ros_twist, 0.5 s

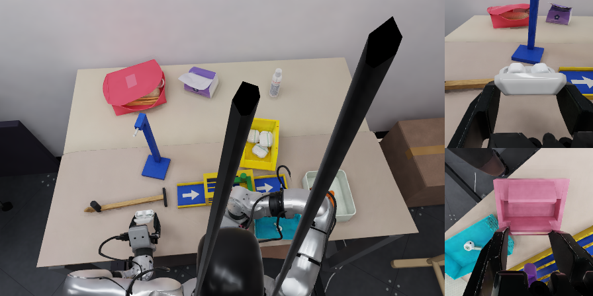R 213 -41 79, -5 -2 -100, 58 82 -5, 40. L 243 228 95, 98 8 -18, 8 -100 -1, 53. Camera -49 21 1004, 49 -3 -87, -5 -100 1

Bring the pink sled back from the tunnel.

right_twist: {linear: {x: 0.019, y: 0.111, z: -0.031}, angular: {x: 0.02, y: -0.04, z: 0.37}}
right_gripper: {position: 0.028}
left_twist: {linear: {x: 0.000, y: 0.000, z: 0.000}, angular: {x: 0.00, y: 0.00, z: 0.00}}
left_gripper: {position: 0.042}
